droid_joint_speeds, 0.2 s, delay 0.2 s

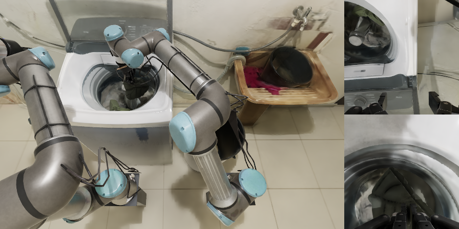R joints 128 -50 48 -86 -93 -36, 524 258 907, 2 -6 -100, -96 27 -3, 9. L joints 121 -97 95 -126 -115 28, 480 610 1142, 70 -7 -71, 11 99 0, 69. Camera -125 49 1681, 49 -1 -87, 0 -100 1

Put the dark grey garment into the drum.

[0.10, 0.34, 0.05, -0.11, -0.25, 0.13, 1.00, 0.00, 0.00, 0.00, 0.00, 0.00, 0.00, 0.21]
